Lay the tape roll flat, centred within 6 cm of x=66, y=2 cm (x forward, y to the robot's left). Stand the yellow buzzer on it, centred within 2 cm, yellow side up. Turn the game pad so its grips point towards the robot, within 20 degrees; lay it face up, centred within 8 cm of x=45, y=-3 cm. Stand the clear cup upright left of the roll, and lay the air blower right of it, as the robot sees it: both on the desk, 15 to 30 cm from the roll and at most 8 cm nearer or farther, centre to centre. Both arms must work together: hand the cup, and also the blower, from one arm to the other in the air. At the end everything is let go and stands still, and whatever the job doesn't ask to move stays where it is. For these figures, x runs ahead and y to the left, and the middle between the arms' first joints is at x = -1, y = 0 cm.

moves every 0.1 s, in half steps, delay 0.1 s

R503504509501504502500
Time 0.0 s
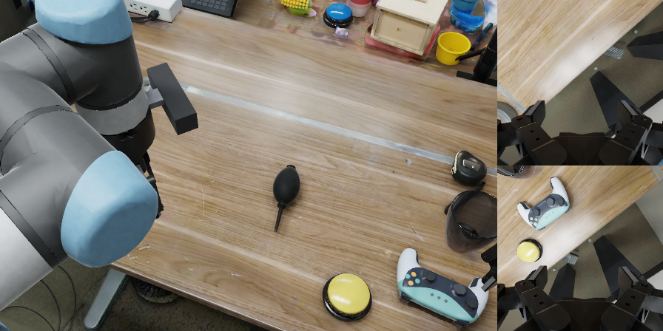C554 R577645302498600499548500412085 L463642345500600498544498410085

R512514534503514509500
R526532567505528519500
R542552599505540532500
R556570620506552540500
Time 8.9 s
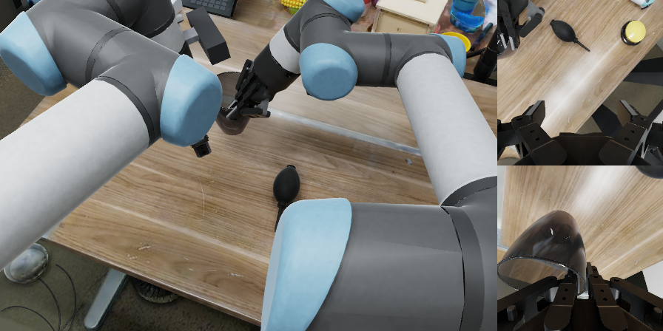C554 R491676410443582496516506401006 L482644376524597494534486407085

L522568732516516456500
L497576716520516461500
L479572684520512467500
L473562642516510475500
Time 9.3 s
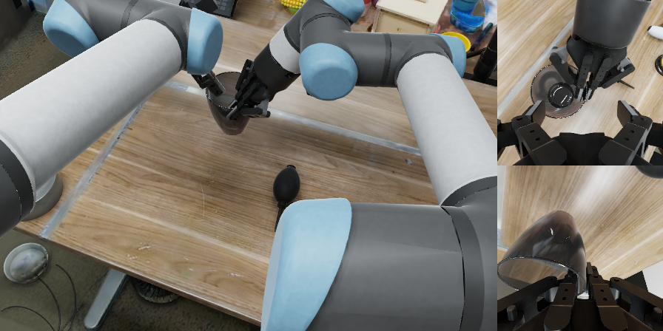C554 R491676410443582496516506401006 L486656416548587499520488403085

L477542589511506483500
L487520541505502492500
L498504511
hold
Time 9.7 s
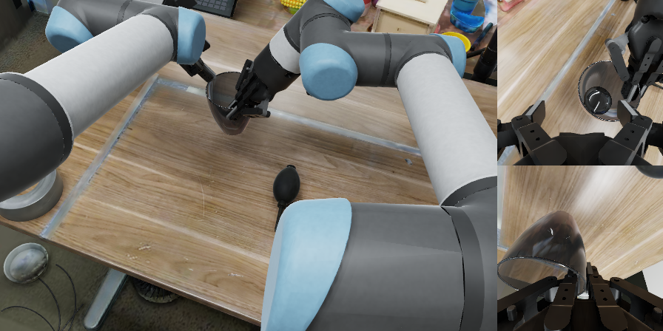C554 R491676410443582496516506401006 L482663431557582503516492402085

L501496504
L501498502
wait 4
L500498500500500500460
L500498500500500500460
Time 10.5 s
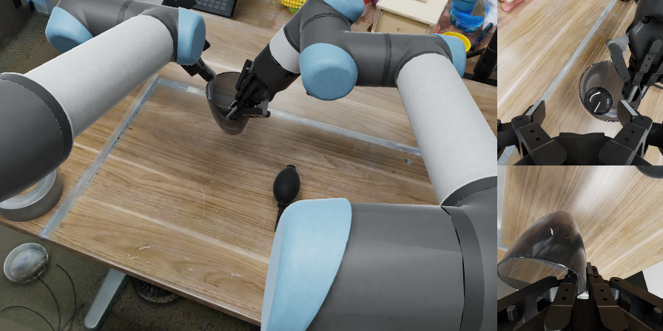C554 R491676410443582496516506401006 L482663431557582503516492402085

L500498500500500500460
L500498500500500500472
L500498500500500500488
hold
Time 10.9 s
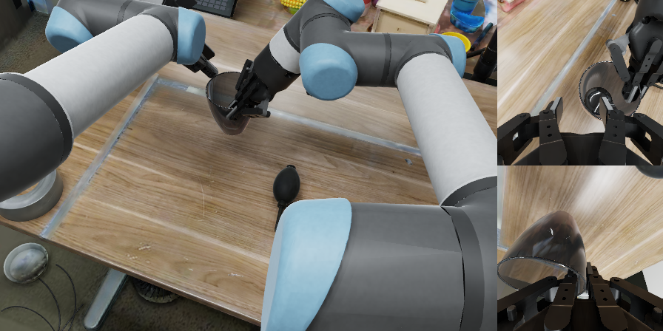C554 R491676410443582496516506401006 L482663431557582503516492402043

hold
hold
L520524503
L557572505
L573592503
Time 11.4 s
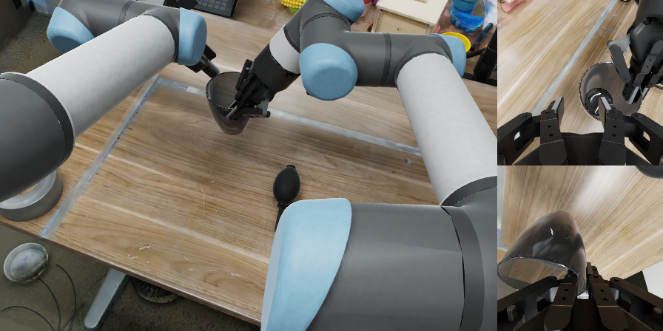C554 R491676410443582496516506401006 L484665432557582503516493402042

L548566497
L514524497
L499508498
L499506498
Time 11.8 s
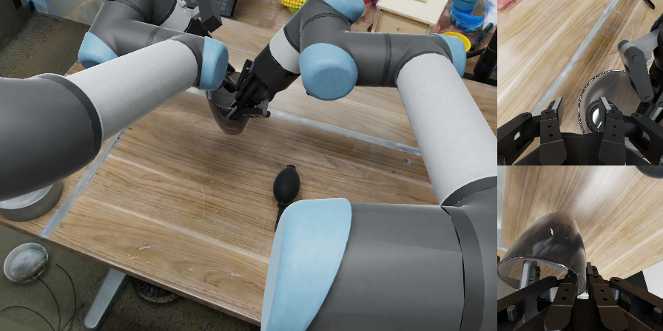C554 R491676410443582496516506401006 L492674432557582503516493402042

L499506498
L499506498
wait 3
L500502500499500498460
L500500500499500498460
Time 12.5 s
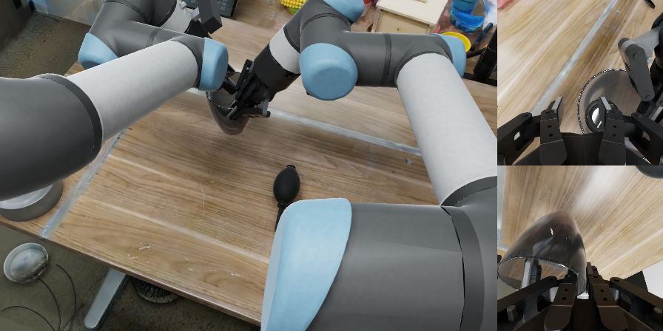C554 R491676410443582496516506401006 L492675432557582503516492402042

L500500500500500500460
L500500500500500500473
L500500500500500500488
L500498500500500500493
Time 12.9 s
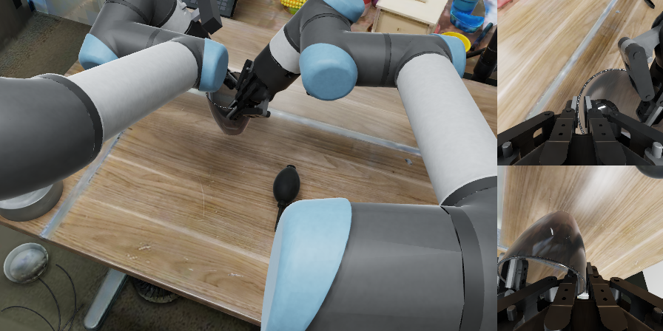C554 R491676410443582496516506401007 L492675432557582503516492402007

L500498500500500500493
L500498500500500500493
R502498499500500500530
R502496499500500500530
R508486499500500500530
